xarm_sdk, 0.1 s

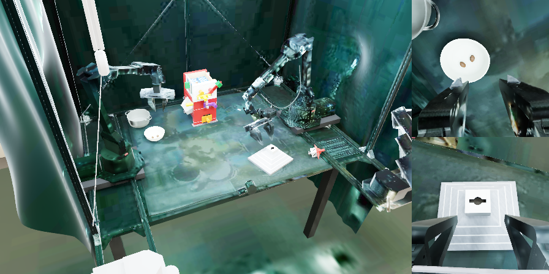R -157 -163 95, -68 -20 -71, -28 96 0, 55. L 174 232 153, 3 -2 -100, -41 -91 0, 35. Camera -1021 484 936, 73 -30 -62, -38 -93 0
right.set_servo_cartesian([-156.7, -162.8, 94.8, -179.6, -44.8, -164.1])
right.set_gripper_position(839)
left.set_servo_cartesian([173.9, 231.5, 152.8, 179.9, -1.9, -24.3])
left.set_gripper_position(546)

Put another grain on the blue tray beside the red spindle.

right.set_servo_cartesian([-156.7, -162.8, 94.8, -179.7, -44.7, -164.0])
right.set_gripper_position(848)
left.set_servo_cartesian([166.7, 247.3, 109.9, 180.4, 0.0, -20.8])
left.set_gripper_position(565)
